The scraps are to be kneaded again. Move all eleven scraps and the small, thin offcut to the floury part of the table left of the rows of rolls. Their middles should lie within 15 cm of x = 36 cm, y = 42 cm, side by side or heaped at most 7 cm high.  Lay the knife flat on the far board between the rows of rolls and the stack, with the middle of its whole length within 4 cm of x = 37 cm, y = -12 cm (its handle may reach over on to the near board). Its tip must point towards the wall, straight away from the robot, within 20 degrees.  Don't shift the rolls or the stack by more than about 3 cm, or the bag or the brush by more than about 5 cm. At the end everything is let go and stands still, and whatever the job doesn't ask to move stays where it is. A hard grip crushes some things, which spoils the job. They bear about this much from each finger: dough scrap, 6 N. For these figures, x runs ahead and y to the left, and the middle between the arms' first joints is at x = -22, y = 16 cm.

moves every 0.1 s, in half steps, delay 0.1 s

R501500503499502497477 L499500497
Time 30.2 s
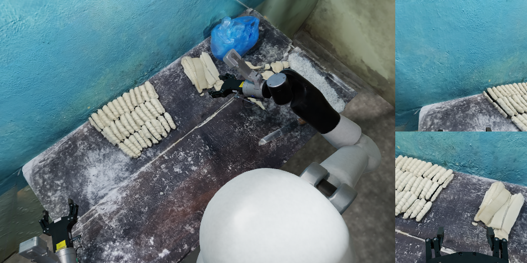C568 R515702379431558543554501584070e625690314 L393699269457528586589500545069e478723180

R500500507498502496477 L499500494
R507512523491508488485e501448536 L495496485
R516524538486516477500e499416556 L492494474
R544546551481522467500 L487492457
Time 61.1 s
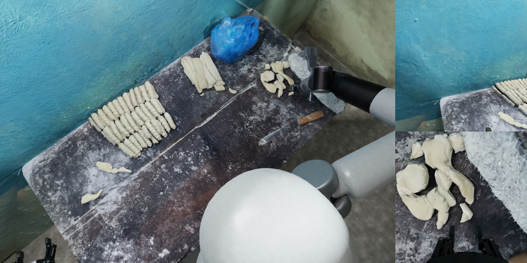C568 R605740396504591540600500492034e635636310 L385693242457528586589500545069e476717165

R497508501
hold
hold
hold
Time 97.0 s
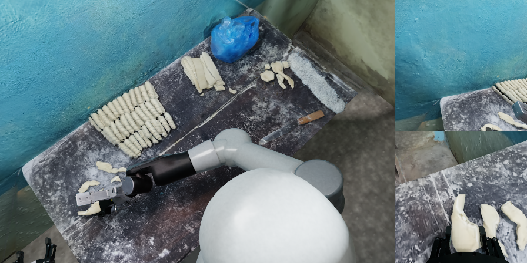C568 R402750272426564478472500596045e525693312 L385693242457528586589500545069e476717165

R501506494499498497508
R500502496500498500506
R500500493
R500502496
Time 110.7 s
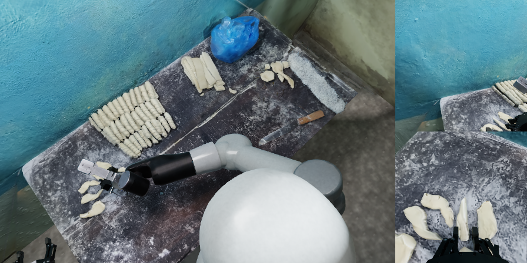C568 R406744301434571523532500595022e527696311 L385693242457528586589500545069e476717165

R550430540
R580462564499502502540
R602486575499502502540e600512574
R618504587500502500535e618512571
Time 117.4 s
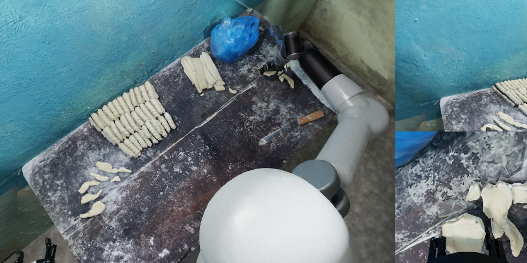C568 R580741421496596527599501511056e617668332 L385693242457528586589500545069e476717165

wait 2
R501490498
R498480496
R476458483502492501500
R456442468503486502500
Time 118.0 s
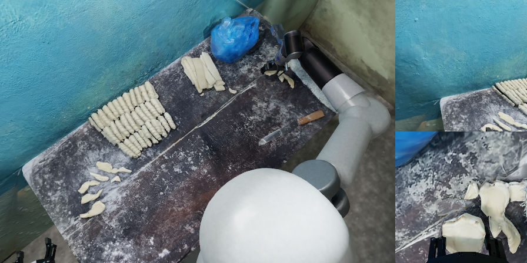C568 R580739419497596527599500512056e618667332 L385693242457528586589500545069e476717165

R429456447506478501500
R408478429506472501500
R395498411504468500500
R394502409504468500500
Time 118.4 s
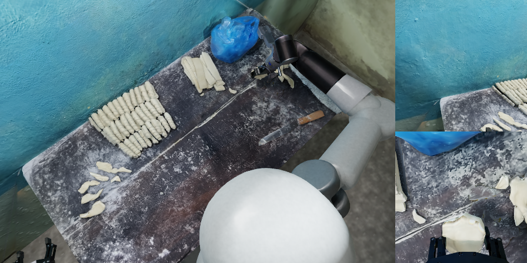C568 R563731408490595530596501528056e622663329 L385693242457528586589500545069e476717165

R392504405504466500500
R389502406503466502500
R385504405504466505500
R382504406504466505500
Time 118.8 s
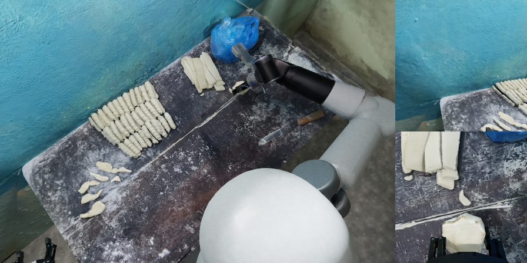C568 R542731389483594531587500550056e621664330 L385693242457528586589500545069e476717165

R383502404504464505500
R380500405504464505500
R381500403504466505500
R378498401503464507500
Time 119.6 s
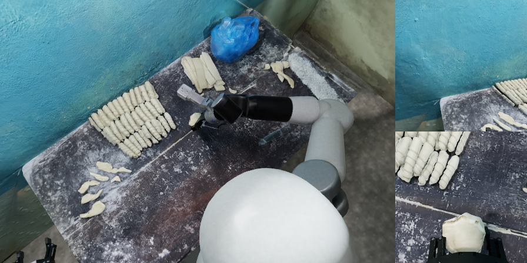C568 R496732352464590524554500584056e597682338 L385693242457528586589500545069e476717165

R381496403503464507500e401506519
R381492407503466507500
R382496401500466507500
R382498399500464507500
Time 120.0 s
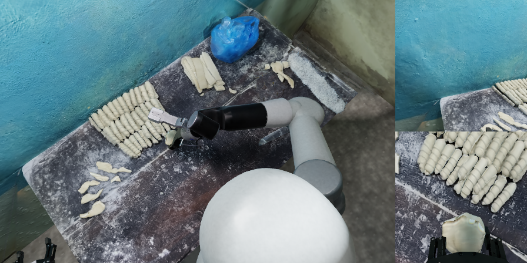C568 R472731333456588516532499595056e577685340 L385693242457528586589500545069e476717165

R384498398500464507500e394492493
R384496398499466506500e394480489
R385492408500468507500
R387494402500466507500
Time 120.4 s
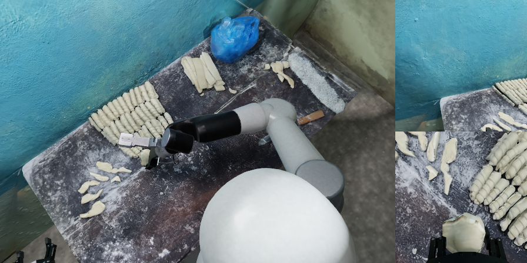C568 R449731314449586504508500600056e556685338 L385693242457528586589500545069e476717165

R389498398499466506500
R389498398499466506500e395450461
R397506408500468504500e402438461
R404510424503472507500
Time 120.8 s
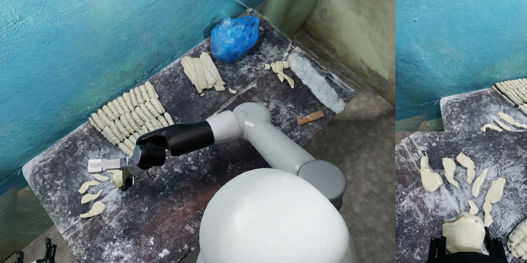C568 R426732294446583490484502599056e536681330 L385693242457528586589500545069e476717165

R431540443502480504500
R458568458500486500500
R482580480500494500500
R496578488
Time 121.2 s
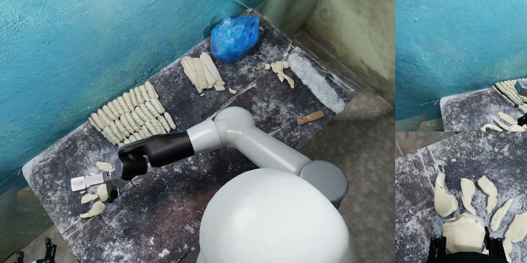C568 R413741285445582484472500596056e524677321 L385693242457528586589500545069e476717165

R504556490
R504530490
R499510490498498499508
R500504493498498499508
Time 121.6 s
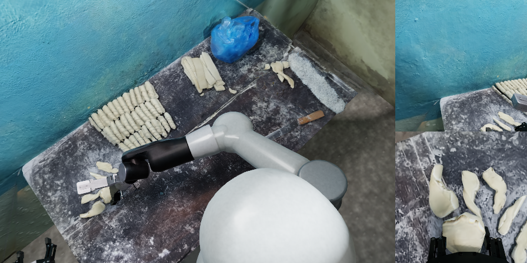C568 R413751285445582484471500596057e523681319 L385693242457528586589500545069e476717165

R500500493500498500506
R500500496
R500500496
R499500494
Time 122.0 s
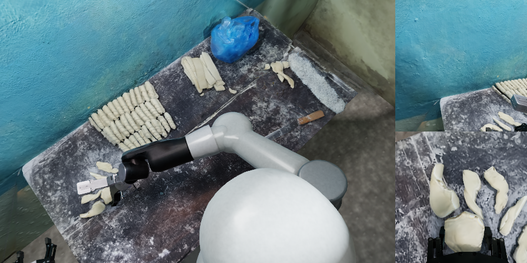C568 R413751284445582483471500596063e523681319 L385693242457528586589500545069e476717165

R500500496
hold
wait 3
R500490500
R500480500
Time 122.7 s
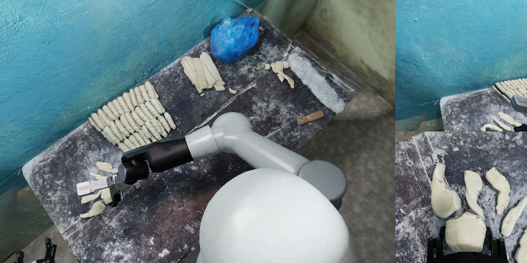C568 R413751284445582483470500596063e523680319 L385693242457528586589500545069e476717165

R501450506
R505426510
R524420529
R544428546
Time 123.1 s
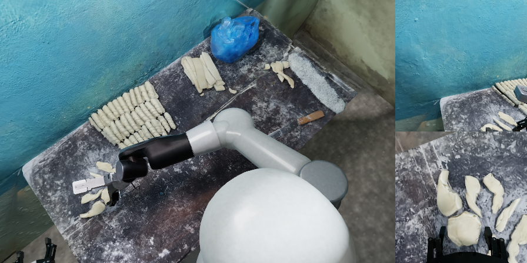C568 R415741284446582482470500595063e525677323 L385693242457528586589500545069e476717165

R570458574500502500469
R587482587499502502469
R603498596500504500480
R607500597500504500495
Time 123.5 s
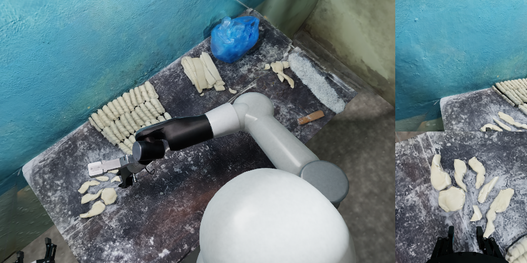C568 R430733298445582482470500595035e540673335 L385693242457528586589500545069e476717165

R608502595e619470550
R609502598e620466539
R610500599
R611500594
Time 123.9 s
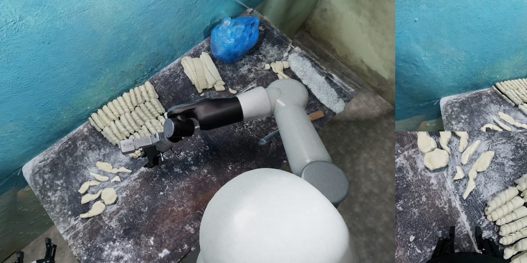C568 R452733316445582482470501595033e564669344 L385693242457528586589500545069e476717165

R612500593501508498500
R612500593502514497500
R614500589503528495500
R612498588501540494500e614502472
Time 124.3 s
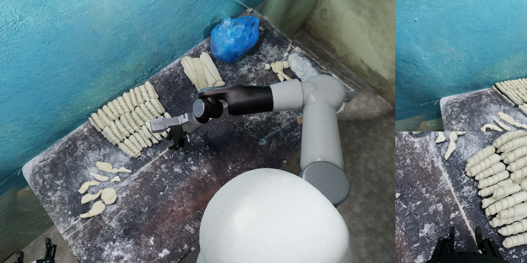C568 R474733334445583487477500597033e588664345 L385693242457528586589500545069e476717165

R614500585500548493500e608504463
R617504582500554493500
R619504581500554493500
R619502581498554492500
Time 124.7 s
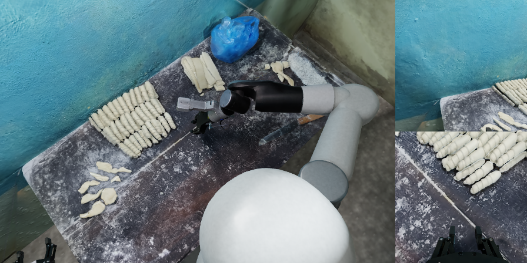C568 R497733351448585506512500599033e609663338 L385693242457528586589500545069e476717165

R619500581498554492500
R620500579498554492500
R621500577498554492500
R621500577495554492500
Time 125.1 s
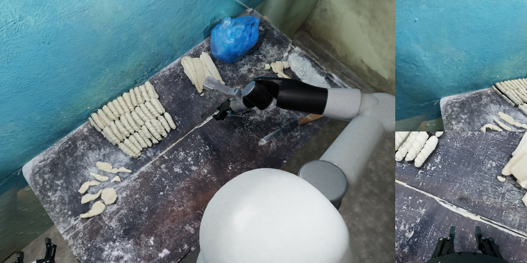C568 R521733367459588523550501587033e622659329 L385693242457528586589500545069e476717165

R621498577494554494500
R623498579497554493500
R622498576497554493500
R622498573494554494500
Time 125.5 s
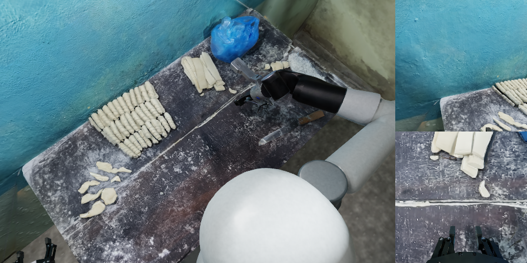C568 R546733382474591532579501561033e629655322 L385693242457528586589500545069e476717165

R625498572493554496500
R625498572495554497500e506482490
R626498571494554499500e502484497
R631506562490554496500
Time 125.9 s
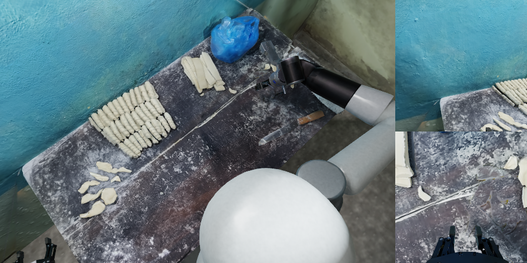C568 R570733397489593535597501526033e632653319 L385693242457528586589500545069e476717165

R615508557493548496500
R595510552494542499500
R562530533496528500500
R538542521498516499500
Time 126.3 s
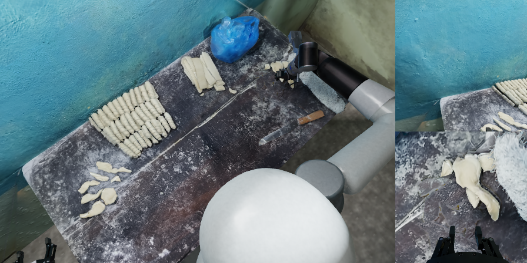C568 R593735408502595532600500493033e631653321 L385693242457528586589500545069e476717165

R516538505497506501500
R506524499
R501512498
R500506500
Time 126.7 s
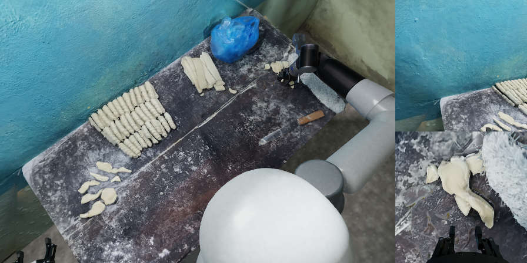C568 R596741410503595531599501488033e629654322 L385693242457528586589500545069e476717165

hold
hold
hold
R499514502
R499528506
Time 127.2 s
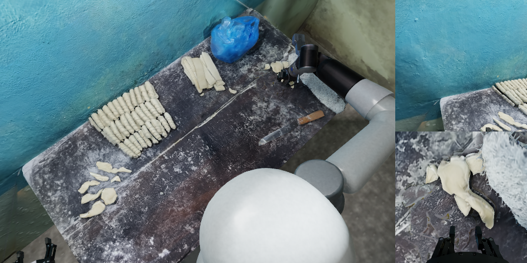C568 R596742410503595531599501488033e629655323 L385693242457528586589500545069e476717165

R497538508
R496542510
R497538508
R500532507
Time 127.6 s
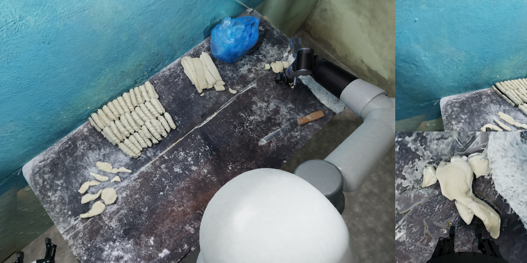C568 R595749412503595531599501489033e627657325 L385693242457528586589500545069e476717165

R501520506
R501510503
R500504507
R499502513
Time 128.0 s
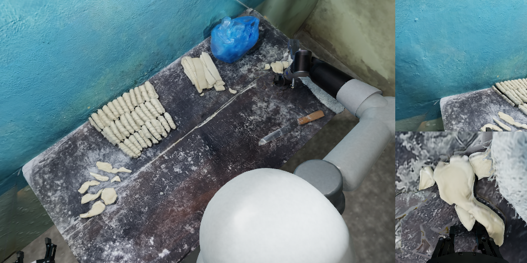C568 R596752413503595531599501488033e625658327 L385693242457528586589500545069e476717165

R489500510
R481498505
R477498502
R473498502
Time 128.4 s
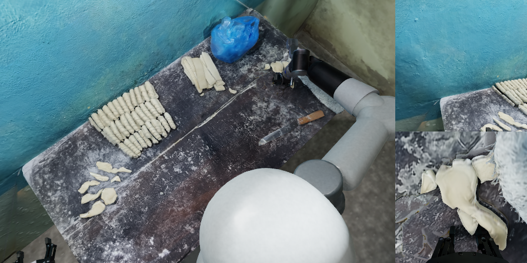C568 R594753414504595530599500488033e623660328 L385693242457528586589500545069e476717165

R473498502
R473498502
R478498501
R483498501
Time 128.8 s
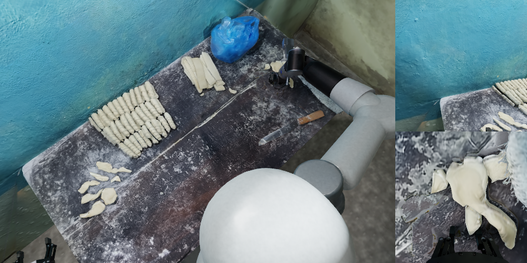C568 R590753415504595531599500488033e622661329 L385693242457528586589500545069e476717165

R490498501
R494498501
R497498501
R497498501
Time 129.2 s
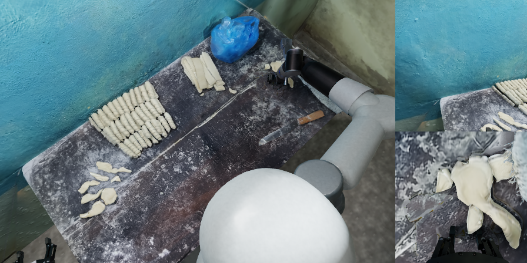C568 R589753415503595531599500488033e622661329 L385693242457528586589500545069e476717165

R497498501
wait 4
R504500500
R512500500
R517500503500498500500
R525500506
R521500511
R518500513
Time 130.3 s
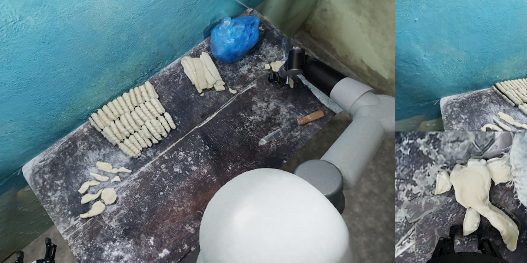C568 R590752416502595531599501490033e622661329 L385693242457528586589500545069e476717165

R509502515
R504502517
R503500511
R500500507
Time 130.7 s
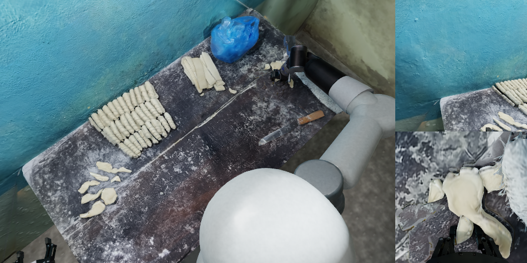C568 R592753418503595531599500489033e621662330 L385693242457528586589500545069e476717165

R501500503500498500495
R499500502500498500495
R502500501500500500495
R502500501500500500495
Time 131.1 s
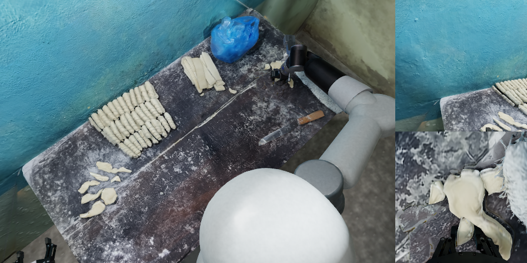C568 R592753419503595531599501490029e620662331 L385693242457528586589500545069e476717165

R500500500500500500495
R500500500500500500495
R500500500500500500495
R500500500500500500495
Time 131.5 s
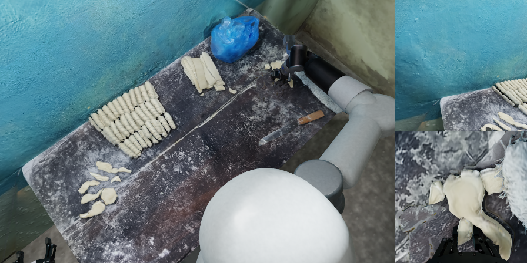C568 R592752419503595531599501490023e620662331 L385693242457528586589500545069e476717165

R500500500500500500495
hold
hold
hold
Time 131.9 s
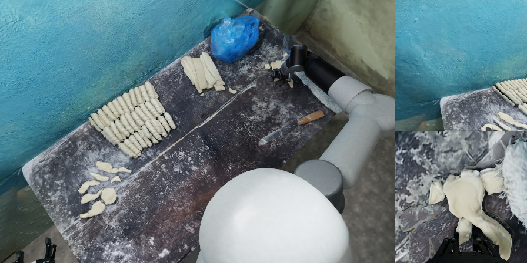C568 R592752419503595531599501490019e620662331 L385693242457528586589500545069e476717165

R500494496
R501488491
R503472488
R503462488
R503458492
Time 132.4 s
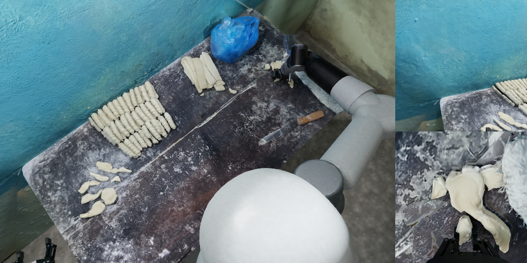C568 R592749417503595530600500490019e622660329 L385693242457528586589500545069e476717165

R504458493
R504468498
R504478500
R503490499
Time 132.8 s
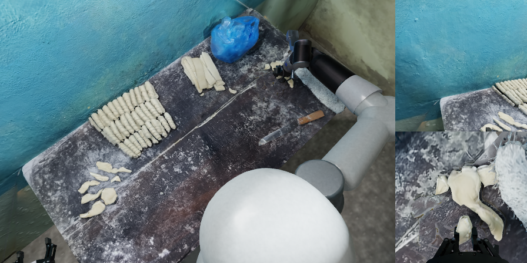C568 R592742416502595531600501490019e624658327 L385693242457528586589500545069e476717165

R504496500
R503498499
R503498499
R504498500
R504498500
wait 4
R498490499
R495480497501498498500
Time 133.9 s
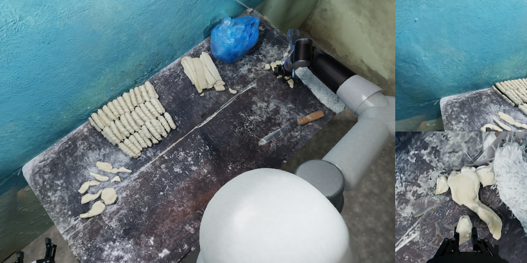C568 R592741416503595531599500490019e625658327 L385693242457528586589500545069e476717165

R473460486503488499500
R454444476504480500500
R421458461506470501500
R397480446508460503500
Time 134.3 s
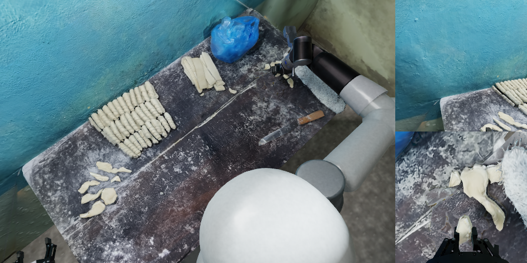C568 R585733412500594533600500500019e627656325 L385693242457528586589500545069e476717165

R381496434508452503500
R381500431509452501500
R377502429508450503500
R374504427507450504500
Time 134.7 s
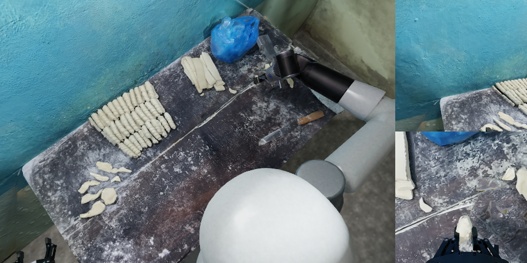C568 R561731400487592537594500533019e628655324 L385693242457528586589500545069e476717165

R372506426507450504500
R370506424506448506500
R371506423506448506500
R373504424506450506500
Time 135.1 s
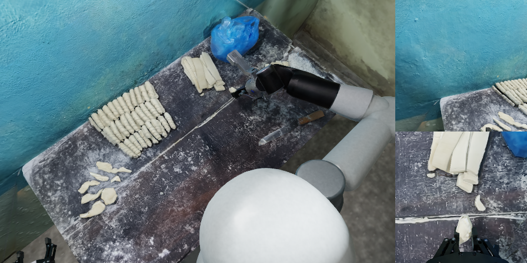C568 R535730386470589535576500565019e624658327 L385693242457528586589500545069e476717165

R372504421503450507500
R371504423504448509500
R369502423504448509500e441552534
R372504421502450508500e432558533
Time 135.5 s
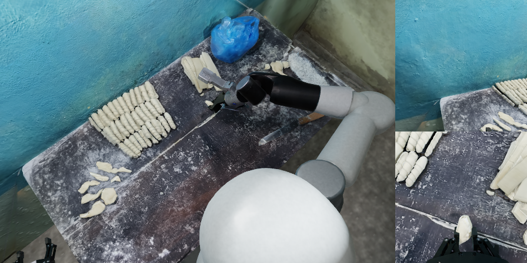C568 R510730371455585525547499588019e615664334 L385693242457528586589500545069e476717165

R372510418497456508500
R374506422499460506500
R370500422500470507500
R371500423500480504500
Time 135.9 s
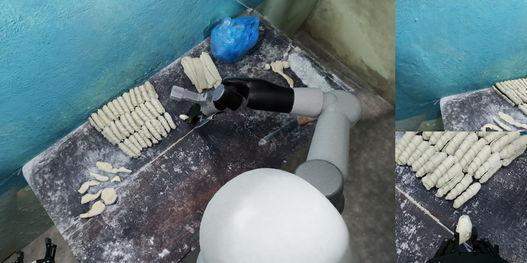C568 R484731356445583511519500598019e598674340 L385693242457528586589500545069e476717165

R371500420499488502500
R368498421
R368498416
R370498417e369506487
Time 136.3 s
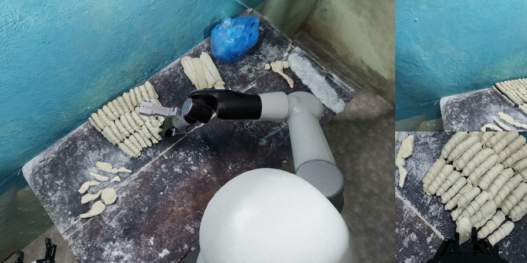C568 R459731342444582508514499599019e574681342 L385693242457528586589500545069e476717165

R369498419e370492478
R370496424
R371496420
R373498417
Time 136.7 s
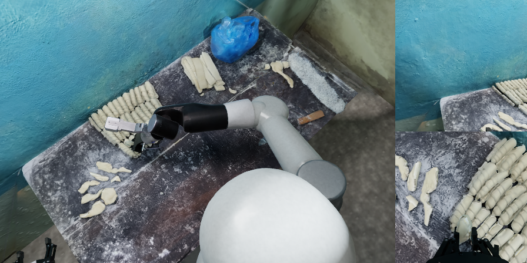C568 R433731328444582508513500599019e548681336 L385693242457528586589500545069e476717165

R384502426
R395504430e398466432
R426528449e429476444
R450546467
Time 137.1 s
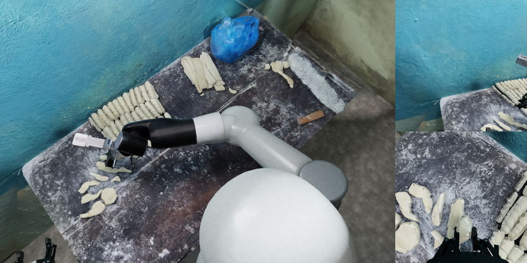C568 R411733315443582507513501599019e527678324 L385693242457528586589500545069e476717165

R479568485
R493576489
R501556494
R503532492
